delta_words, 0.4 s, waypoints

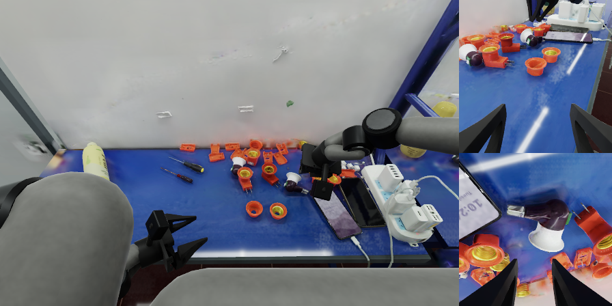R 224 509 416, -14 95 28, -97 -19 16, 31. L -76 512 242, 85 17 50, 50 1 -87, 59. Base. Camera 586, 0 72 69, 100 0 0

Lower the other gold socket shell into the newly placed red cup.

R right 51 down 7 away 60 ccw 19 tipright 11 open 3 L right 0 tipaway 0 open 1 B500500500
